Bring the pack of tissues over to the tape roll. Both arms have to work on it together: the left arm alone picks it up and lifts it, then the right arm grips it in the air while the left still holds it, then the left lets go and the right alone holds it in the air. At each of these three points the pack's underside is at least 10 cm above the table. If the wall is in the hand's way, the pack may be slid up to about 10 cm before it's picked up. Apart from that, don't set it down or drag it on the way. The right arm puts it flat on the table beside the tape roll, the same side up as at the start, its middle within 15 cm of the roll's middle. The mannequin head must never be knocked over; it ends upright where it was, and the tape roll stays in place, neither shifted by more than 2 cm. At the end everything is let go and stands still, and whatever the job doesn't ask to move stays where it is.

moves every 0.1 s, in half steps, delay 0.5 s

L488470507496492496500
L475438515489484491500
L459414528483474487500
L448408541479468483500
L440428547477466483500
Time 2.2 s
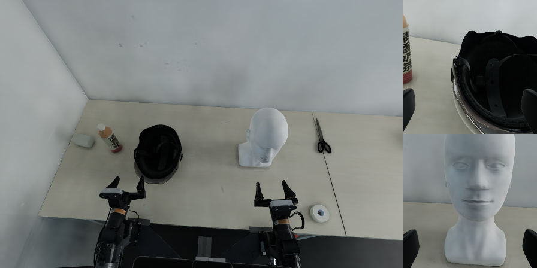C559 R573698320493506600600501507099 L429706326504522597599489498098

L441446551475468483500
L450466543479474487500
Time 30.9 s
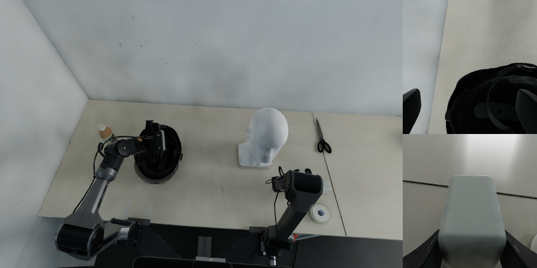C559 R638739327589545508510498401050 L465684361550565558505565424088

R509510510
R507510510
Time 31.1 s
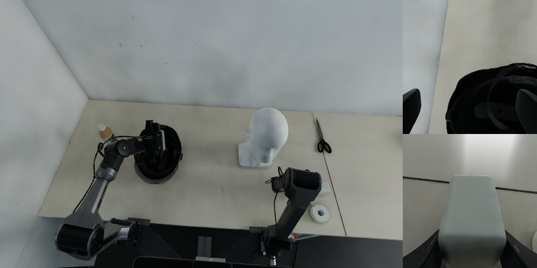C559 R638741327589545507509498400050 L465684361550565558505565424088

R504508506
R502508504
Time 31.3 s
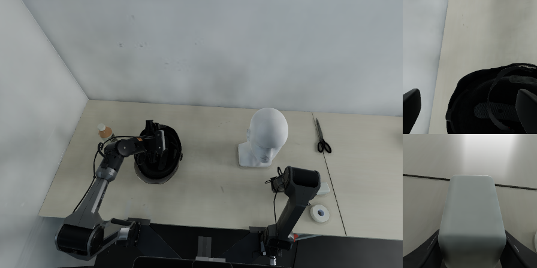C559 R638743327589545507508498400050 L465684361550564558505565424088

R502508504
R502508504
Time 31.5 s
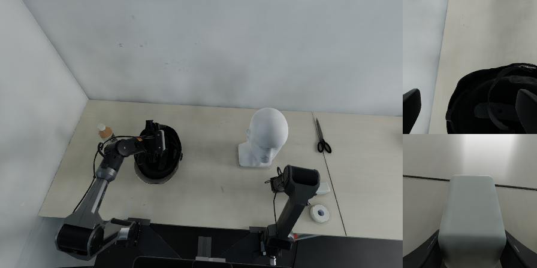C559 R639743327589544507508499400050 L465684361550564558505565424088

R502508504
R502508504
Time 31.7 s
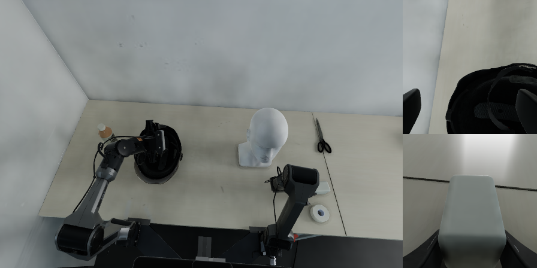C559 R639743327590543506508499400050 L465684361550564558505565424088

R500508504
R500506504
R498506504
R498506502
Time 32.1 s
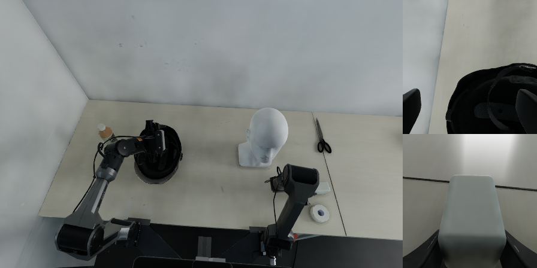C559 R639743328590543506507499400050 L465684361550564558505565424088

R498506502
R498506502
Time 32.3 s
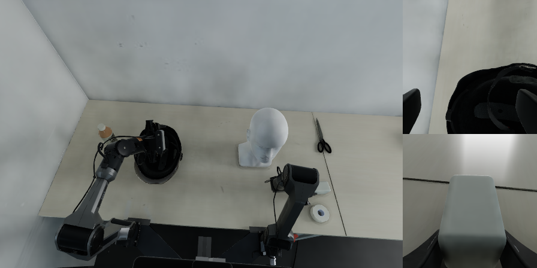C559 R640743328590542506507499400050 L465684361550564558505565424088

R498506502
R498506502
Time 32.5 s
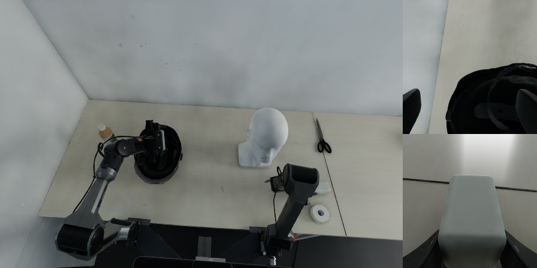C559 R640743328590542506507499400050 L465684361550564558505565424088

R498506502
R498506502
R496506502
R496506502500500502530
R496504502500500502530
R498502502500500502524
R502490502502500496505
R504484502502500494500
R504482502502500492500
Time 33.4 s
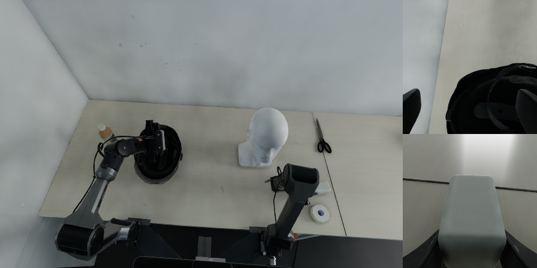C559 R640744328590543506507499400052 L465684361550564558505565424088

R504484502502500492500
R494446500504500492500
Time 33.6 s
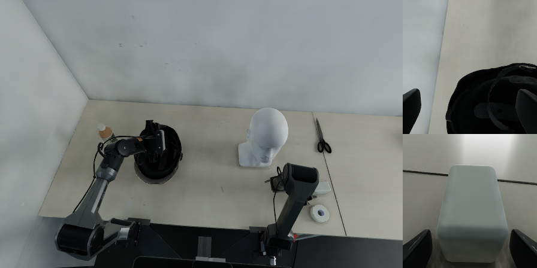C559 R639746328589546506508498400076 L465684361550564558505565424088

R480410499504500492500
R472384496502500492500
